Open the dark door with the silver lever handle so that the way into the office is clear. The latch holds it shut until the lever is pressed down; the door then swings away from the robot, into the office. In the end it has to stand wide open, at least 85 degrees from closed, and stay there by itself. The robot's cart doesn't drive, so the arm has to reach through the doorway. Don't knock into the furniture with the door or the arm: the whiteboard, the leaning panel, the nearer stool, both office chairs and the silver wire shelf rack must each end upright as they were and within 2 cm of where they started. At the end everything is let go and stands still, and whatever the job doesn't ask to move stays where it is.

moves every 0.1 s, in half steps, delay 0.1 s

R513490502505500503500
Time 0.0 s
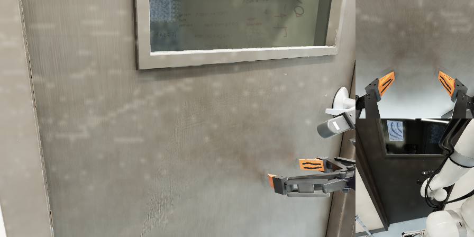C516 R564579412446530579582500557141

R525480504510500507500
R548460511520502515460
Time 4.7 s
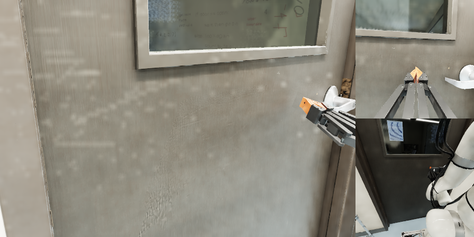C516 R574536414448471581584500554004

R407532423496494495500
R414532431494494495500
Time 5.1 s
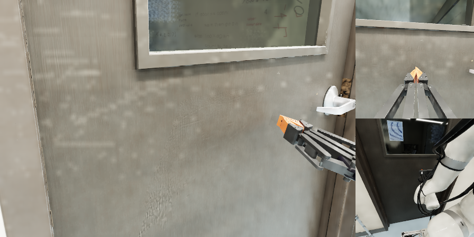C516 R556543399446476580583500556004

R473500482
R489498495
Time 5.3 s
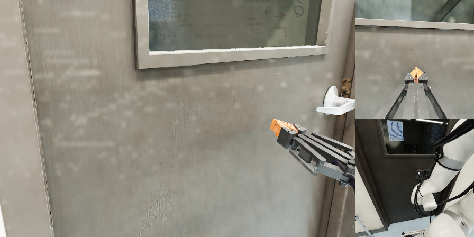C516 R552543396444477580582501557004

hold
hold
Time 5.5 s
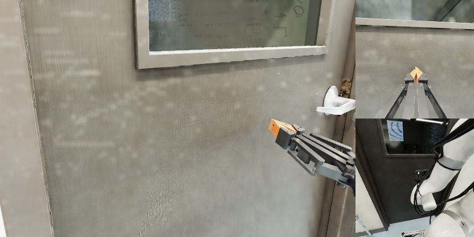C516 R552543395444477580582501558004

R491498509
R484498519501502498500
R485500520
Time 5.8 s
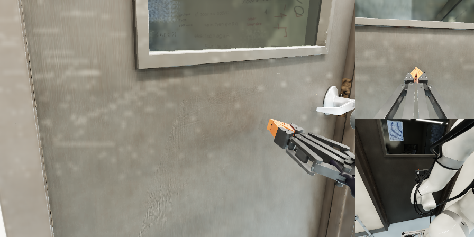C516 R551543396444477580582500558004

R493498514
R495498511500498500500
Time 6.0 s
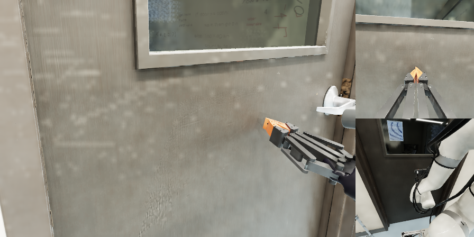C516 R549543398444477580582500557004

R495498511
R495500511
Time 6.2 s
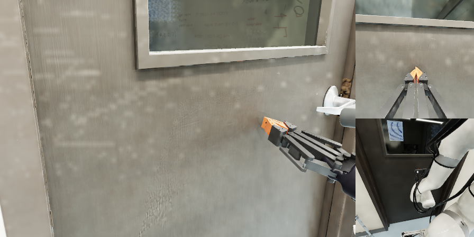C516 R549543399444477579582500558004

R493500510
R494500512500498500500
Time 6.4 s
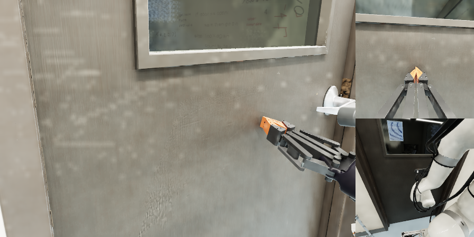C516 R548543400443478579582500558004

R493500514
R491500518498498499500
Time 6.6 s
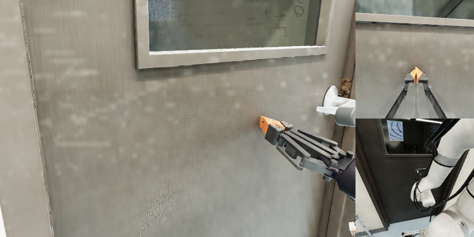C516 R547543401443477579581499559005

R488500519
R486500522497498501500
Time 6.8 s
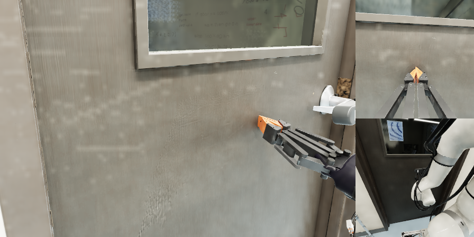C516 R547543402442478578580499559005

R485500526
R480500530500496500500
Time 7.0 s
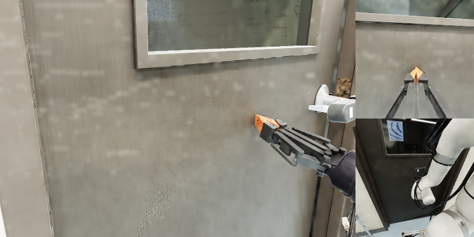C516 R545543404441478578580500560005

R476500533
R472500537498496499500
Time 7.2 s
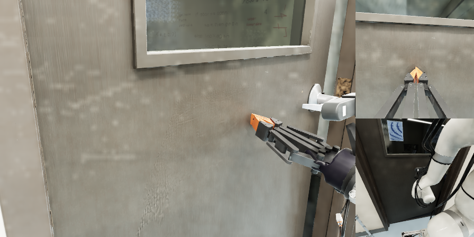C516 R543543407440478577579500561005

R468500540498494499500
R464500544498494499500
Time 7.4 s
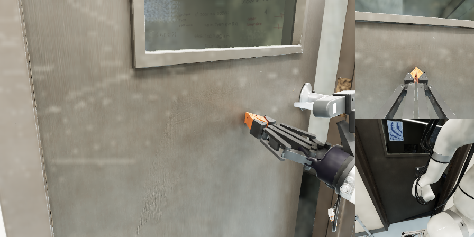C516 R540543411439478576578500563005

R460500547498494499500
R455500549498494499500
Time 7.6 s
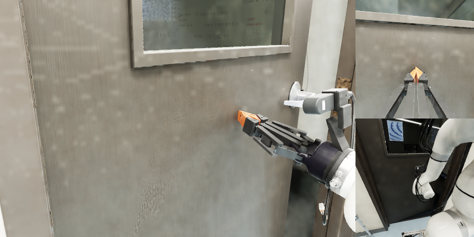C516 R536543416436479574576500565005

R452500550499492497500
R450500549499492497500
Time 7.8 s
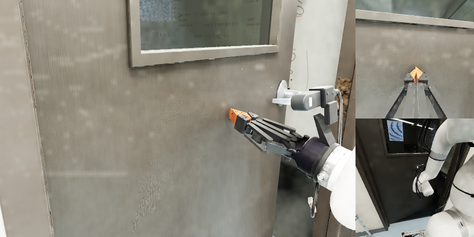C516 R532543419435479573575500567005

R451498547498494499500
R450498544498494499500
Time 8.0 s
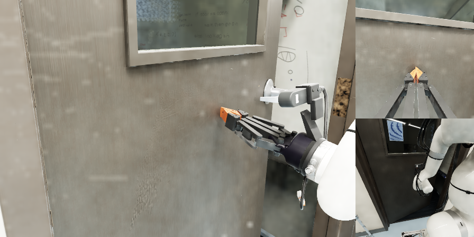C516 R527543424433480571573500569005

R450498544498492499500
R449498543498492499500
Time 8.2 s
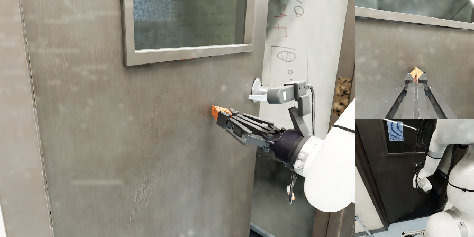C516 R522543428431481570571500570005

R447498542498494499500
R446498540498492499500
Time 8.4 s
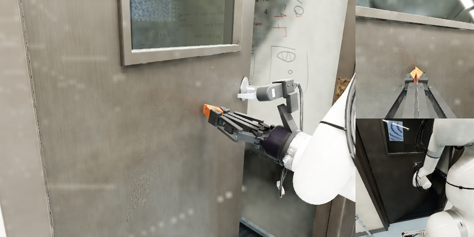C516 R517543432429482568569500572005

R444498539500492500500
R445498537500494500500
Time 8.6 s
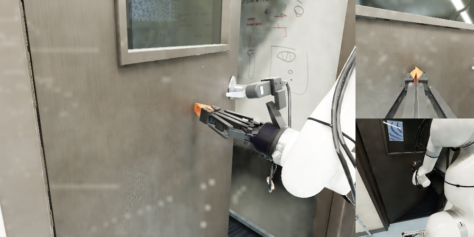C516 R512543436427482566567500574005

R443498536498494499500
R440498530499492497500
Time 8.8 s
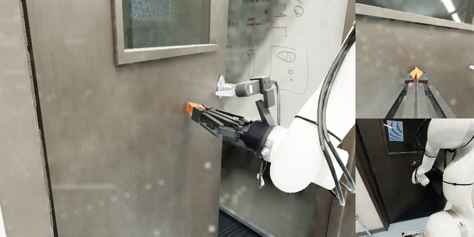C516 R506543440425483564565500576005

R438498529501492498500
R437496526500492500500
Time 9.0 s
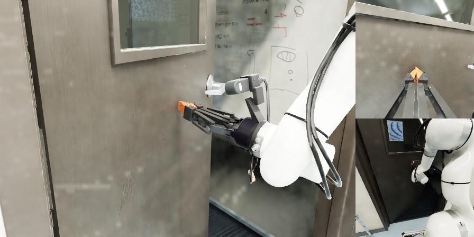C516 R501543443424483562563500577005

R437498526498492499500
R436498523498492499500
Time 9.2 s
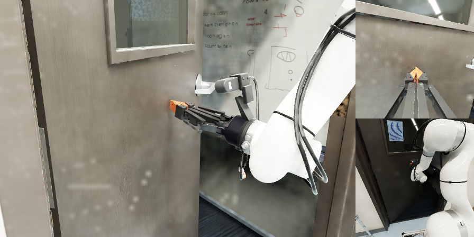C516 R494543445422484560561500579005

R434498523500492500500
R435498521501492498500
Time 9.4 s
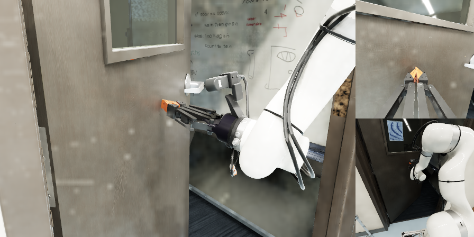C516 R488543448420484558559500581005

R435498518499492497500
R438498515498492499500
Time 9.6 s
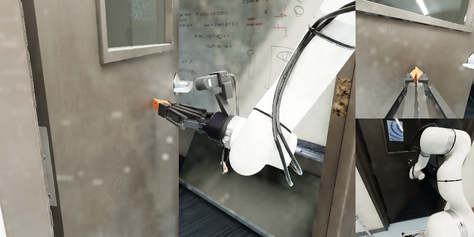C516 R482543450419485556557500582005

R442498513500492500500
R448498509500494500500
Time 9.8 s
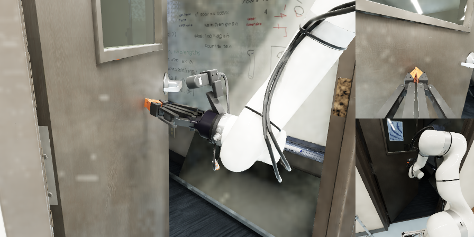C516 R476543452417486554554500584005

R452498509500494500500
R459498506
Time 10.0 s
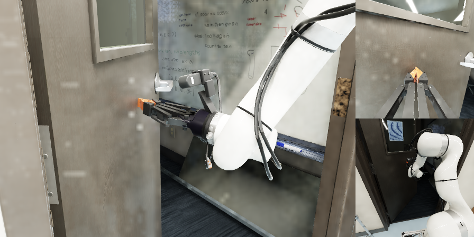C516 R471543453416486552553500585005

R463498506500496500500
R469498504498496499500
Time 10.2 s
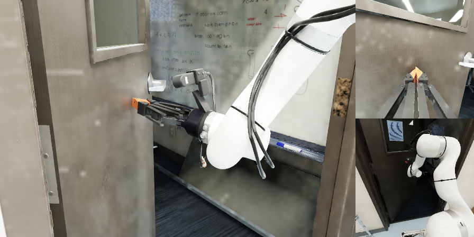C516 R467543453415486551551500586005

R473498504501496498500
R484498501
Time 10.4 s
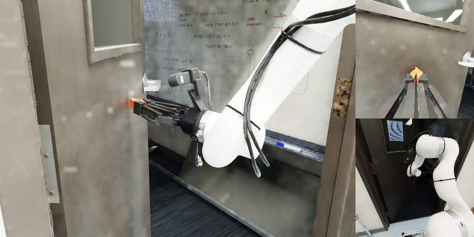C516 R464543454414486550550500586005

R496502500
hold
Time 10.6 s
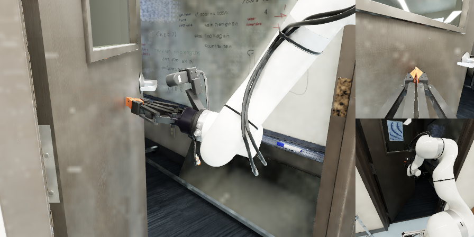C516 R463543454414486549550500587005

hold
hold
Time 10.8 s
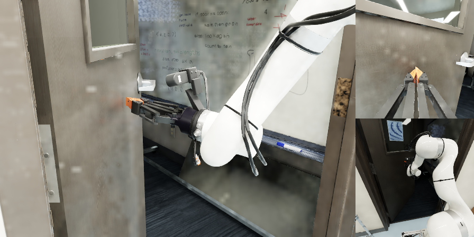C516 R463543454414486549550500587005

hold
hold
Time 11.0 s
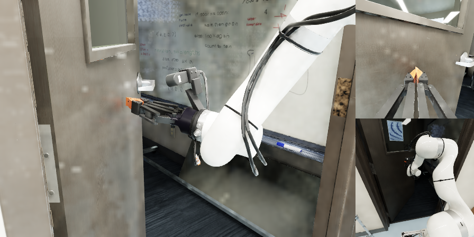C516 R463543454414486549550500587005

R495502497497498501500
R490504497
R489502499
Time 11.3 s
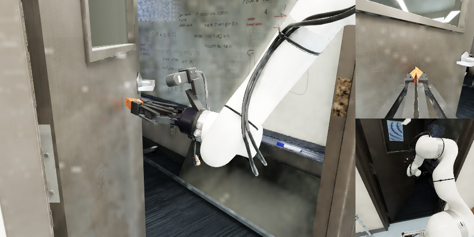C516 R463543454414486549549500587005

R488500501
R487498503
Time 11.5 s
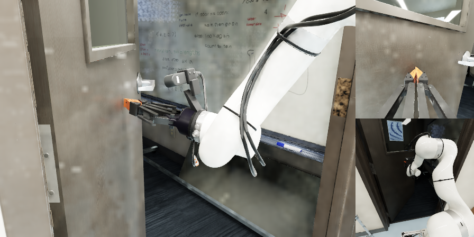C516 R461544453414486548549501587005

R487498503500498500500
R484498501
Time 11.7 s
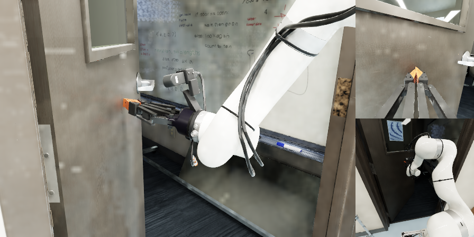C516 R461544454414487549549501587004

R482498500
R482498500500498500500
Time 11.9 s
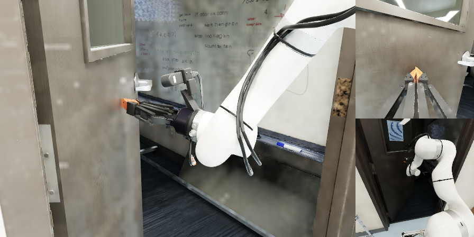C516 R459544454413487548548501588004

R478498500498496499500
R473498500
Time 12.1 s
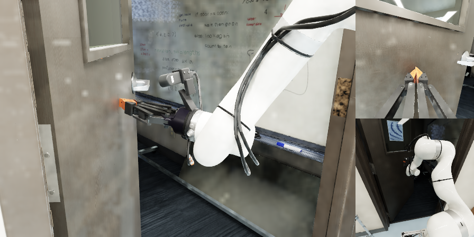C516 R458544454413487547548501588004

R469498500500496500500
R462498499
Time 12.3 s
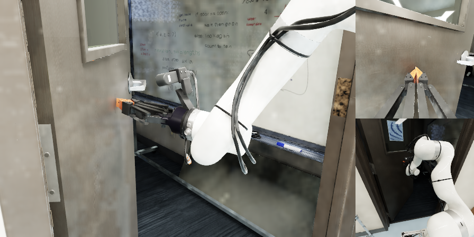C516 R455544454412487546547501588004

R458498499500494500500
R450498497499494497500
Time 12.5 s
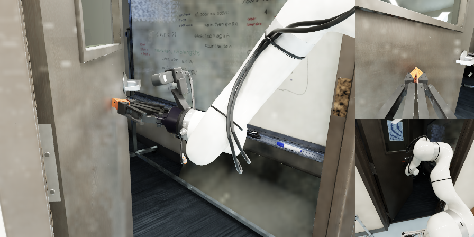C516 R452544455412487545545501589004

R445498497501494498500
R440496494500492500500
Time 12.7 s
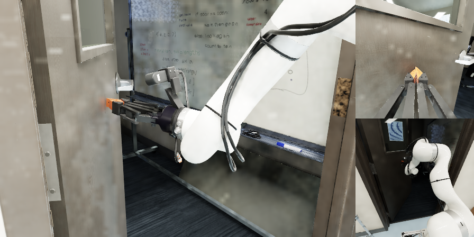C516 R447544455411488544544501590004

R436496494500492500500
R431496489499492497500
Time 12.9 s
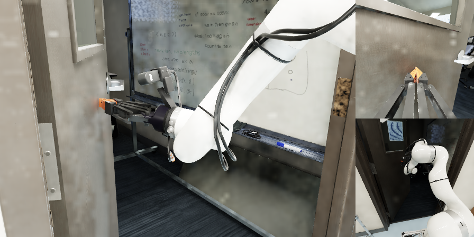C516 R441544455410488541541501591004

R429496488498492499500
R429496486500490500500
